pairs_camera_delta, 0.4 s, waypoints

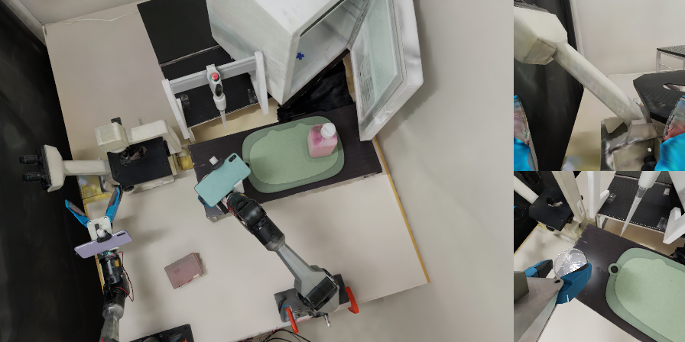R -130 55 1339, -38 -25 89, 75 -65 14, 91. L -512 68 1332, -31 -93 19, 94 -28 17, 142. Camera 1534, 0 -20 -98

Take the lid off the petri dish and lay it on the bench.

R: position x=+71 y=+134 z=-18 rotation rx=+0.8 ry=-2.0 rz=-6.4 grip=-6 | L: position x=+0 y=+0 z=+0
